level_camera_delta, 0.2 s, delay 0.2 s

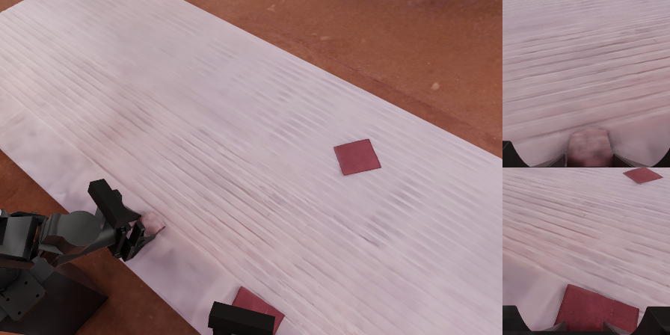R -10 682 77, 19 55 82, 97 1 -23, 43. L -234 684 261, 61 55 56, 65 5 -76, 55. Camera 698, 0 86 52, 100 0 0

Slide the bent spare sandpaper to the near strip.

R500483489492502500500 L500461493499501494519
